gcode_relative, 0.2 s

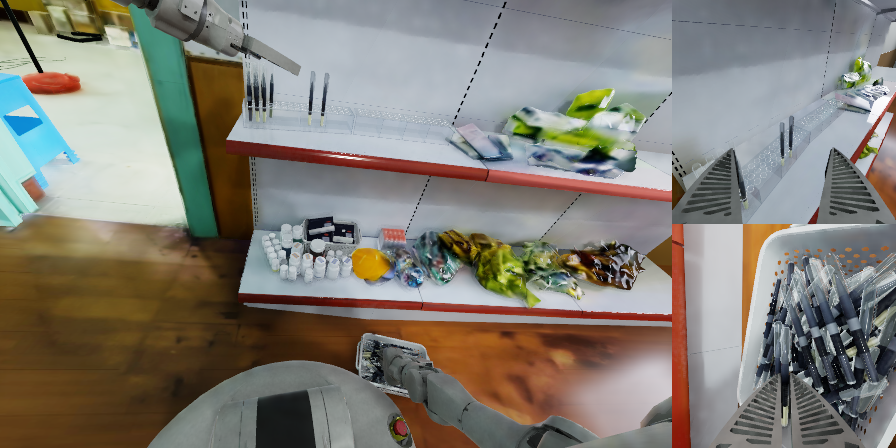R 401 -355 88, 55 -4 -84, -83 7 -55, 8. L 727 -4 911, 53 -74 -41, -81 -59 0, 119. Base. Head -14 42. Camera 46 14 1047, 72 -23 -65, -19 -97 14

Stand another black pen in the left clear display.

T1 G91 G1 X1.5 Y5.1 Z10.9 A0.3 B-0.1 C0.5 S0.0
T2 G91 G1 X0.0 Y0.0 Z0.0 A0.0 B0.0 C0.0 S119.4
